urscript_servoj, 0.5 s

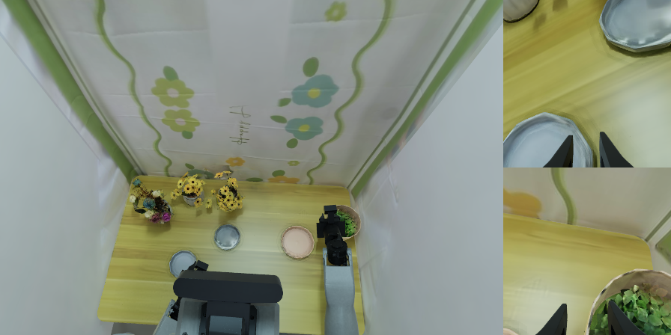R joints 16 -17 -6 120 -5 -48 6, 518 -327 162, 83 -2 -55, 8 -98 16, 28. L joints -44 14 -11 -126 -16 29 -3, 326 170 54, 82 -6 -58, -30 -90 -33, 18. Camera 64 -33 1323, 49 1 -87, 5 -100 2
servoj([0.2844, -0.2907, -0.1091, 2.1010, -0.0943, -0.8398, 0.1036]) # right
rq_move(174) # right
servoj([-0.7598, 0.2476, -0.1960, -2.2044, -0.2721, 0.5059, -0.0470]) # left
rq_move(203) # left

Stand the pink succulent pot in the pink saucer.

servoj([0.2883, -0.2873, -0.1038, 2.0657, -0.0876, -0.8105, 0.0987]) # right
rq_move(173) # right
rq_move(200) # left
